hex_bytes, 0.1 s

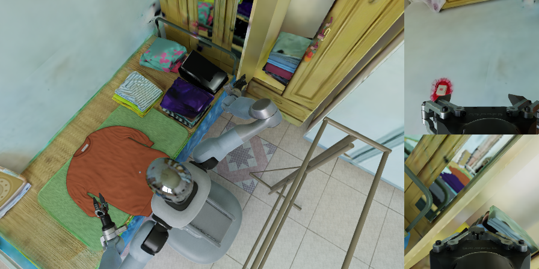R 277 1275 954, 40 25 88, 72 -68 -13, 0. L -569 1308 194, -34 -38 86, -14 93 35, 102. Camera 1613, 0 92 39, 100 0 0

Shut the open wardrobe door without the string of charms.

84A7A77E180F80A806FFF800800800800800800001
